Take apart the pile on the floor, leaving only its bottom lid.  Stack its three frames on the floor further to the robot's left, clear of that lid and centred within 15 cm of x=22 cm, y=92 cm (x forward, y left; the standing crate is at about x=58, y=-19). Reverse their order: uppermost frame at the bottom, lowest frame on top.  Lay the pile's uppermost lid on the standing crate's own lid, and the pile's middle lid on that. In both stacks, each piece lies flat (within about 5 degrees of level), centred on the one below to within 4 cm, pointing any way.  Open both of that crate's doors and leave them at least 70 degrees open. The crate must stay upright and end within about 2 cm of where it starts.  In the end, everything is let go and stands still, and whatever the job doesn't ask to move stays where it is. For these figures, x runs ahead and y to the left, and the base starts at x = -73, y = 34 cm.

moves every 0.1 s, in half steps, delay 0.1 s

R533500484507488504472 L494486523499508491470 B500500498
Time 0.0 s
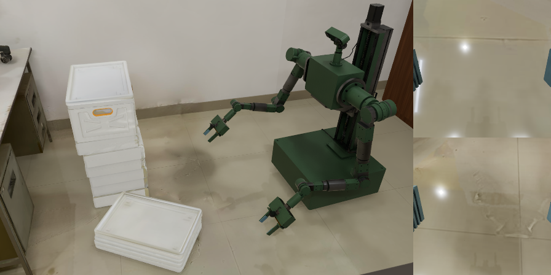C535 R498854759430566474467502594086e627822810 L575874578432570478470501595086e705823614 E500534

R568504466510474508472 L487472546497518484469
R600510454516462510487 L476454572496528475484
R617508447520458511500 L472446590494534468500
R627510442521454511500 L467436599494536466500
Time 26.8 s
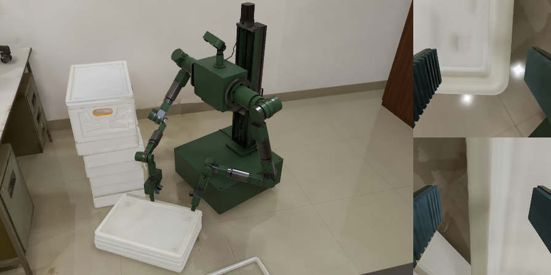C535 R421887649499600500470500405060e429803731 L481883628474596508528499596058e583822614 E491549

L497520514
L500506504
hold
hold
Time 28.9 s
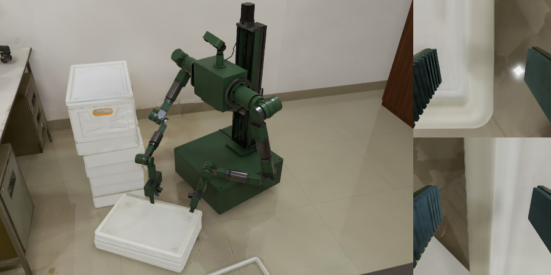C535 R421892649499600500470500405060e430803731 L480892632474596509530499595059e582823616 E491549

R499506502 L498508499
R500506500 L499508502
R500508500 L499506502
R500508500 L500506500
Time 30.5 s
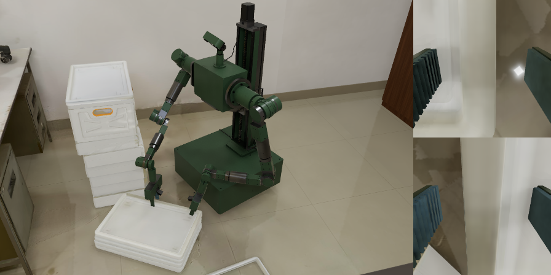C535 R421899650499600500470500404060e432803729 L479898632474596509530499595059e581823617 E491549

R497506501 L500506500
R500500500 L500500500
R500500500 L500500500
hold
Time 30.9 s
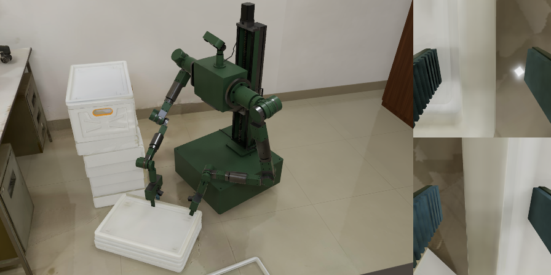C535 R421899649500600500471500404060e431803729 L479898632473596509530500595059e581823617 E491549

L502498501
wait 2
R500500500500500500460 L500500500500500500460
R500500500500500500460 L500500500500500500460
R500500500500500500460 L500500500500500500460
R500500500500500500474 L500498500500500500476
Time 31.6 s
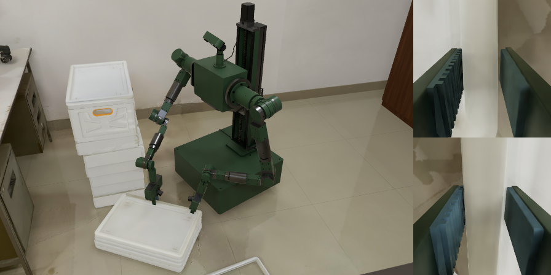C535 R421899649500600500470500405025e431803729 L479898632473596509530500595024e581823617 E491549

R500500500500500500479 L500498500500500500478
R500500500500500500479 L500500500500500500478
R500500500500500500478 L500500500500500500478
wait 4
R500480500 L500480500
R500460500 L500462500
R503454486 L503454486
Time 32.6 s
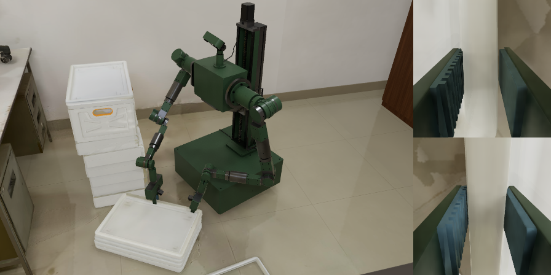C535 R422897650500600500470500405023e431803729 L480896632474596509530499595023e581823617 E491549

R507454474 L507454474
R508462468 L508462468
R508470466 L508470466
R505482478 L505484478
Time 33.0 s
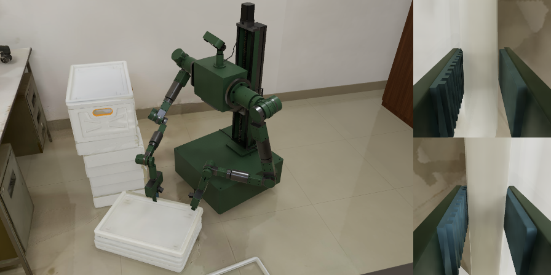C535 R423889645500600500470500404023e430801727 L481887628474596509530499595023e583822614 E491549

R499494493 L499494493
hold
hold
R500484500e500486500 L500486500e500486500
R500470500e500472500 L498470499e500472500
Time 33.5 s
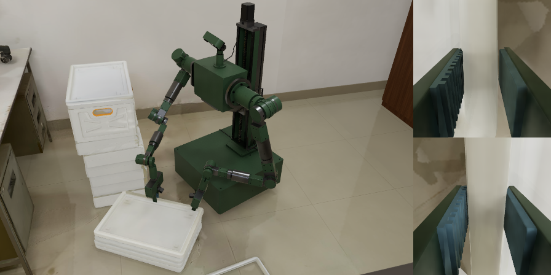C535 R424887644500600500470500405023e431798725 L482886626474596509530499595023e583821612 E491549

R500464500e500464500 L498462499e500464500
R500464500e500464500 L501464498e500464500
R500464500e500464500 L500464500e500464500
R500464500e500464500 L500464500e500464500
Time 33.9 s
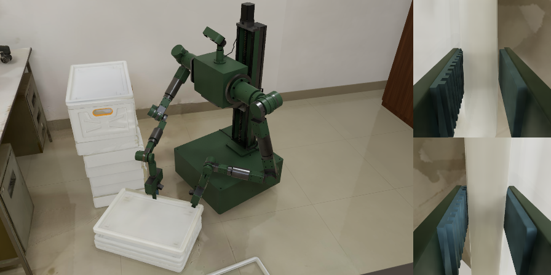C535 R424881644500600500470500404023e431792725 L482879626474596509530499595023e583815612 E491549

R500464500e500464500 L500464500e500464500
R500464500e500464500 L500464500e500464500
R500464500e500464500 L498464499e498464499
R500464500e500464500 L498462499e498464499
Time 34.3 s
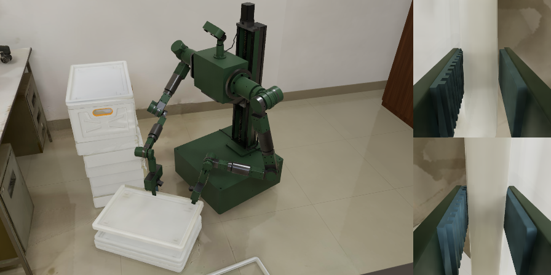C535 R424874644500600500470500404023e431785725 L482872626474596509530499595023e583808612 E491549

R500464500e500464500 L500462500e500464500
R500464500e500464500 L500464500e500464500
R499464502e500462500 L498464499e500462500
R499464502e500464500 L498462499e500462500
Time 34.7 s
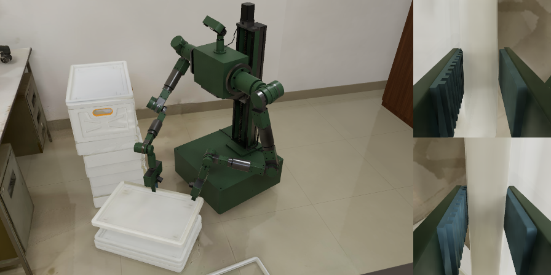C535 R424867644500600500470500405023e431778725 L482865626474596509530499595023e583801612 E491549

R500462500e500464500 L500462500e500464500
R501464498e500464500 L500464500e500464500
R500464500e500464500 L500464500e500464500
R500464500e500464500 L500464500e500464500
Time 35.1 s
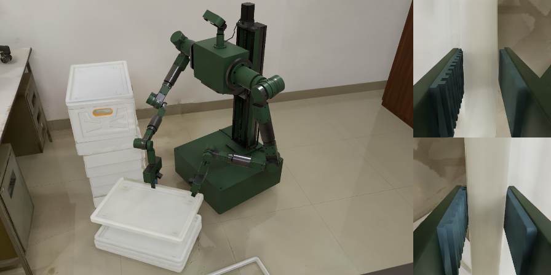C535 R424860644500600501470500405023e431771725 L481858626474596509530499595023e583794612 E491549

R500464500e500464500 L500464500e500464500
R500464500e500464500 L500464500e500464500
R500464500e500464500 L498464499e500464500
R500464500e500464500 L500464500e500464500
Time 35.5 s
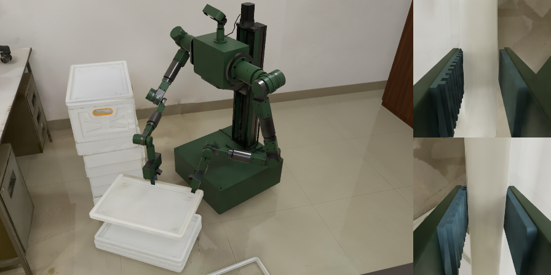C535 R424853644500600500470500405023e431764725 L481851626474596509530499595023e583787612 E491549

R500464500e500464500 L500464500e500464500
R500464500e500464500 L500464500e500464500
R500464500e500464500 L500464500e500464500
R500462500e500464500 L500464500e500464500
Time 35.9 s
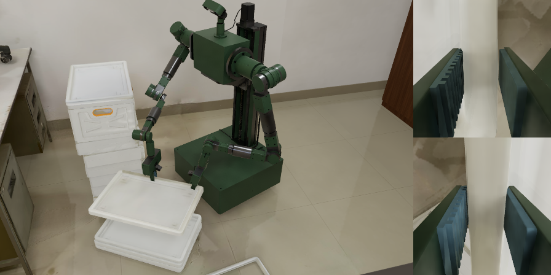C535 R424846644500600500470500405023e431757725 L481844626474596509530499595023e583780612 E491549

R500464500e500464500 L500464500e500464500
R500464500e500462500 L500464500e500464500
R500464500e500462500 L500464500e499464502
R501464498e500464500 L500464500e500464500
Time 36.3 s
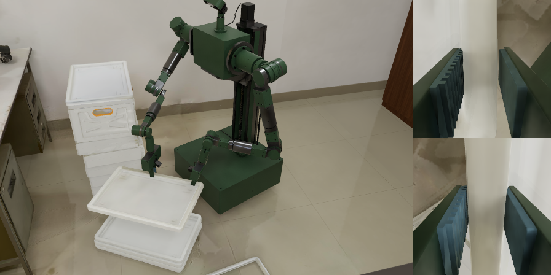C535 R424839644500600500470500405023e431750725 L481837626474596509530499595023e583773612 E491549

R501464498e500464500 L500462500e498464499
R500464500e500464500 L500464500e498464499
R500464500e499464502 L500464500e500464500
R500464500e500464500 L500464500e500464500
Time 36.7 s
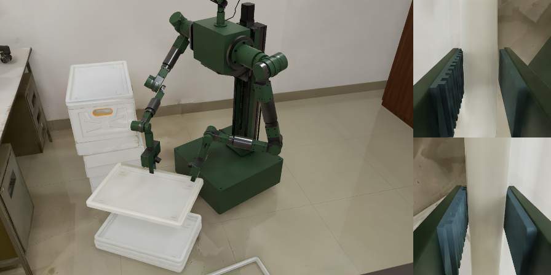C535 R424832644500600500470500405023e431743725 L481830626474596509530499595023e583766612 E491549

R500464500e500464500 L500464500e500464500
R500462500e500464500 L500464500e500464500
R500462500e500464500 L500464500e500464500
R500464500e500464500 L500464500e500464500
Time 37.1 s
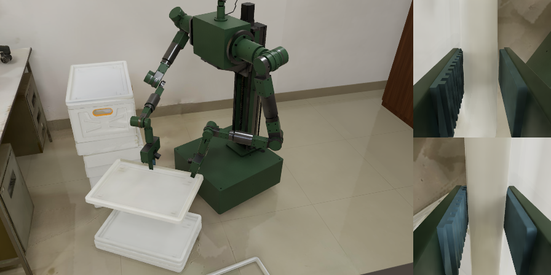C535 R424825644500600501470500405023e431736725 L481823626474596509530499595023e583759612 E491549

R500464500e500464500 L500464500e500464500
R500464500e500464500 L500464500e500464500
R500476500e500476500 L500476500e500474500
R500490500e500490500 L500490500e500488500
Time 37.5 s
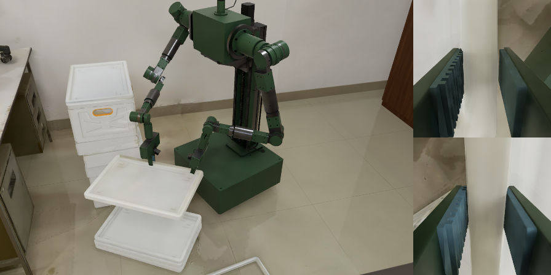C535 R424818644500600501470500405023e431730725 L481816626474596509530499595023e583753612 E491549

Re500496500 Le500496500
Re500496500 Le500496500
Re502496501 Le499496502
Re502496501 Le499496502
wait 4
R501468498500502500490 L500468491500502500490
R503438495497506501490 L500440482497506501490
R504408488496508503490 L497408471496510503490
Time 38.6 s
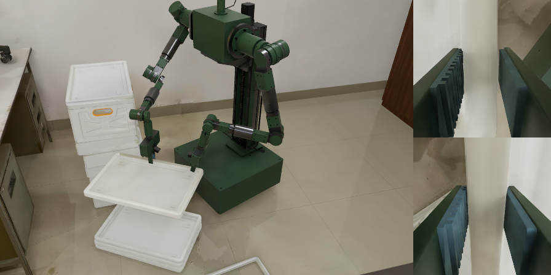C535 R424813643500600500469500405023e429729725 L481811625474596509531499595023e582752610 E491549

R505388487496510503490 L496386464496510503490
R504376484496512503490 L493376461496512503490
R505374482495512502490 L494374459496512503490
R502372483495512502490 L493372458494512503490
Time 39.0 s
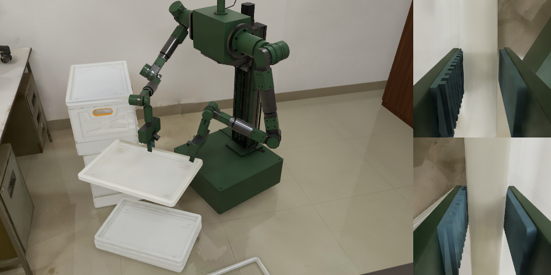C535 R425790641498600498461497408023e426726724 L481788617474596509539502592023e576749600 E491549

R503372481496510503490 L492372460494512503490
R503372481496510503490 L492372460496512503490
R506372480495512502490 L491372457496514503490
R503374481495512502490 L490370459495512504490
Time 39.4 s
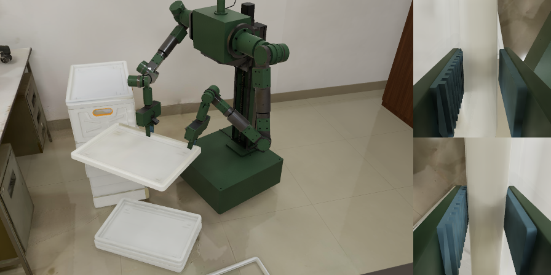C535 R426763637497600495454494412023e423719718 L480762609473596509547505588023e563743588 E491549

R504374479496510503490 L490370459494512503490
R503372481496512503490 L487372460495512502490e422408399
R502370483495512504490 L484370460496512503490e432390388
R489382517495516504490 L468380483494516503490
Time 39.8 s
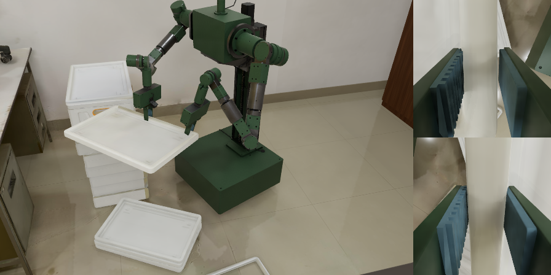C535 R427737633495600493446491416023e420707710 L478735601472596508554508584023e545730574 E491549

R474394550496520503490 L450392515495520504490
R459440587497518501490 L433434555499520502490e409418475
R450478609498518499490 L425472580499520502490e423430487
R446498621500518500490 L422494590498518499490
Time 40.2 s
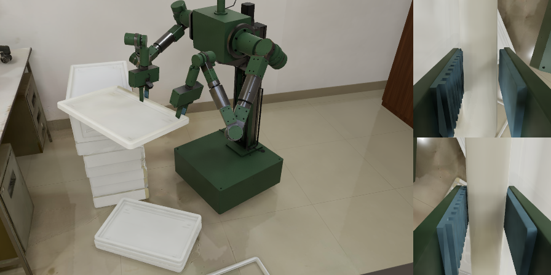C535 R421719646491599491435488425023e413702712 L467718607472595510565511575023e527713566 E491549

R441498623502518501490 L418496593500518500490
R441502623500518500490 L418496597502518501490e421460535
R441502623500516500490 L418498597502516501490e423458539
R439504622501518498490 L415498595500518500490
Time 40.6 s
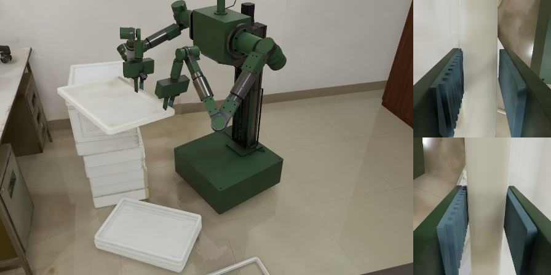C535 R410720671491599493425488434023e390701733 L451718626474596514575511566023e510706573 E491549

R440504620501518498490 L414500597501518498490
R442506621502518496490 L413500599501518498490
R441508623502518496490 L412502601502518496490e428484600
R442510621502518496490 L412504601502518496490e433484607
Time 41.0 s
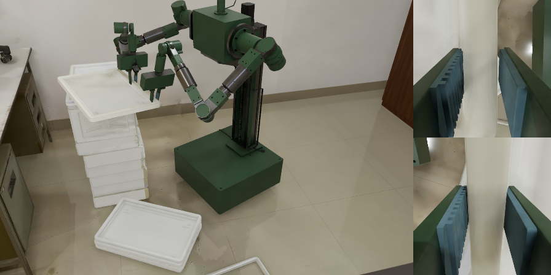C535 R399721697492600494417490445023e378701758 L432719646478596518583509555023e495699587 E492549

R441510618503518495490 L412504601502518496490
R440510615503518495490 L410506600503518495490
R443512615503518495490e493488643 L410504600503518495490
R446512609503516495490e502482640 L415504595502516496490
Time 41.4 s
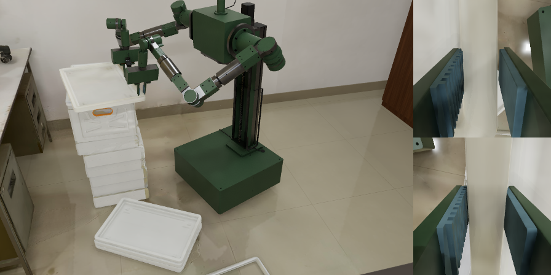C535 R387723721495600497410494457023e374702785 L413721667484596522590505543023e482692607 E492549

R446510605502516496490 L418504593502514496490e457432609
R459508580502514496490 L436502571502512496490e464406565
R470504559502510496490 L454500555501508498490
R485502528 L474494525
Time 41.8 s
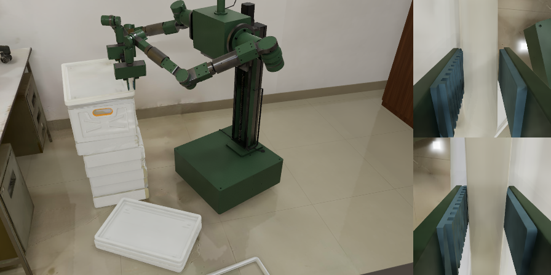C535 R377725741498600499406498466023e376699808 L398723684490596524594501534023e474677623 E492549

R495500509e502492517 L490490502
hold
hold
hold
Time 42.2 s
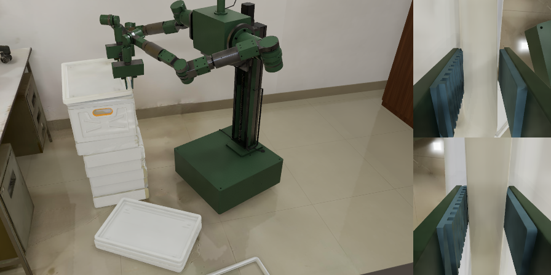C535 R376725742498600499406498467023e377698812 L396723685490597524594502533023e472667623 E492549

B501500495
B501500490
B501500485
B500500482
B500500481
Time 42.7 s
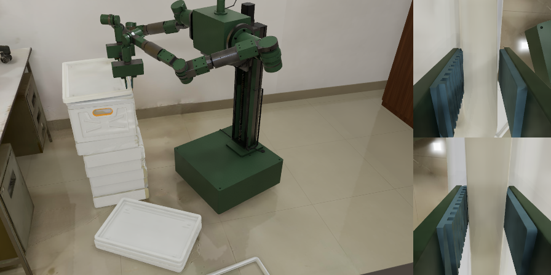C535 R376725745498600499405498468023e378698814 L396723687490597524595502532023e470667623 E492549

B500500480
B500500480
B500500486
B500500491
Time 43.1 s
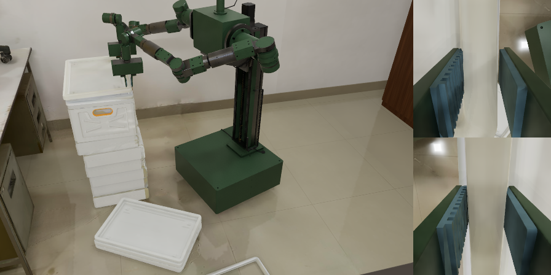C535 R377725750498600499404498472023e381698819 L395723692491597524596502528023e467667626 E492549

hold
hold
hold
hold
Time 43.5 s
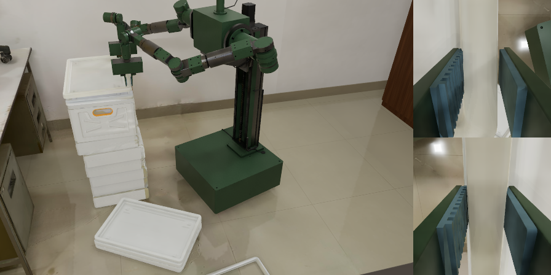C535 R378725752498600499404498473023e383698822 L394723694491597525596502527023e466667627 E492549

R500504500 L499504502
R500506500 L499506502
R500508500 L500508500
R501508498 L500508500
R500504500 L500506500
R500504500 L500506500
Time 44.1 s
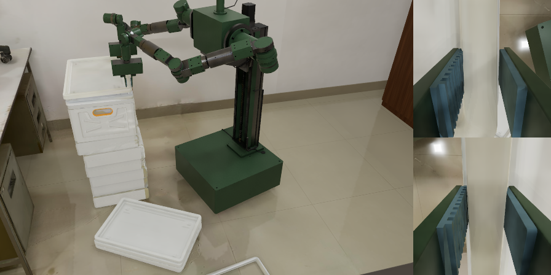C535 R378726752498600499404498473023e383699822 L394724694491597525596502527023e466668627 E492549

R500506500 L500506500
R500508500 L500508500
R500508500 L500508500
R500506500 L500506500
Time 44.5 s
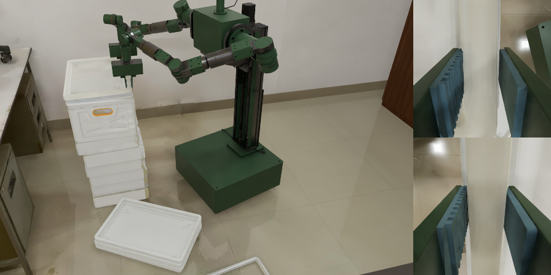C535 R378728752498600499404498473023e384699823 L394726694491597524596502527023e466668627 E492549

R500506500e500494509 L500506500
R500506500e500494509 L500506500
R500506500 L502508501
R500508500 L500508500
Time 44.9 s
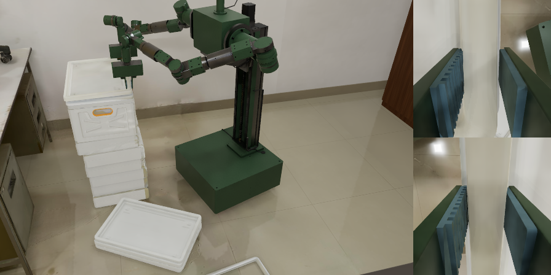C535 R378729752498600499404498473023e384699824 L394727694491597525596502527023e466669627 E492549

R500506500 L500506500
R500506500 L500506500
R500506500 L500506500
R500506500 L500508500
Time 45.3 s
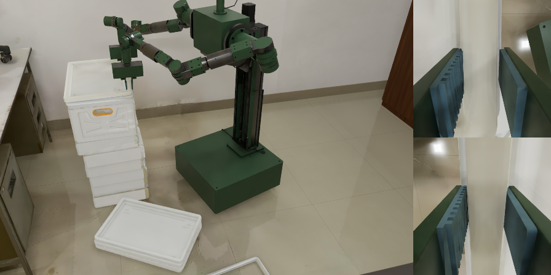C535 R378730752498600499404498473023e384699824 L394728694491597524596502527023e466670627 E492549

R501508498 L500508500
R501506498 L502506501
R500506500 L502506501
R500506500 L500508500
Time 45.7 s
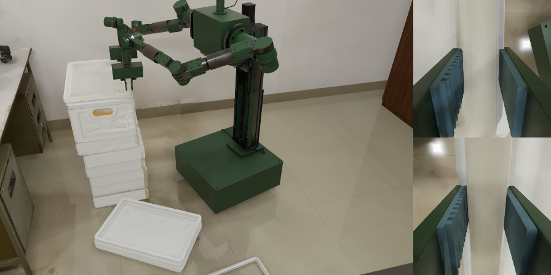C535 R377731752498600498404497473023e385699825 L394729694490597524596503527023e466671627 E492549

R500506500 L502508501
R500500500 L500500500
R500500500 L500500500
R500500500 L503500499
R500496500
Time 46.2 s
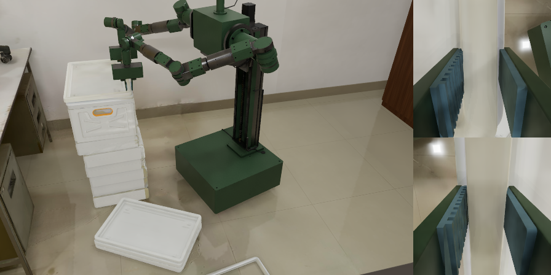C535 R377732752498600498404497473023e385700825 L394730694491596525596503527023e466671627 E492549

R501496503
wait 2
R500496500500500500518 L500496500500500500518
R501492498500500500518 L500492500500500500518
R500492500500500500513 L500492500500500500513
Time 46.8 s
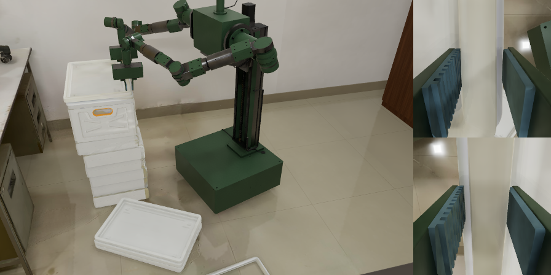C535 R378732753498600498404498474034e385699825 L394730694491596525596502527034e466671626 E492549

R500494500 L500494500e502512510
R500476500 L503474499e501504507
R502456501 L504454500
R546466500 L548464480
